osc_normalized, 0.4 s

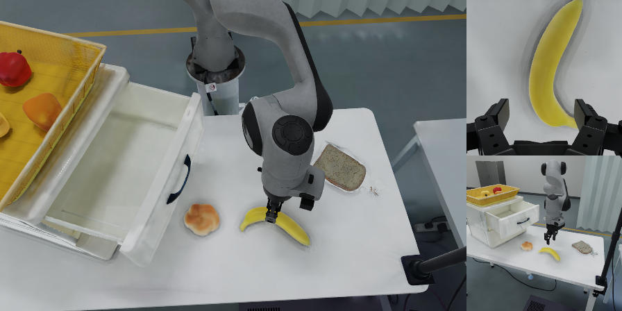R 671 75 114, 0 0 -100, 89 -46 0, 64. Camera 939 -54 862, -50 5 -87, 16 99 -3

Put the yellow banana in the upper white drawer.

[-0.011, -0.004, -0.362, 0.000, 0.000, 0.000, -0.51]
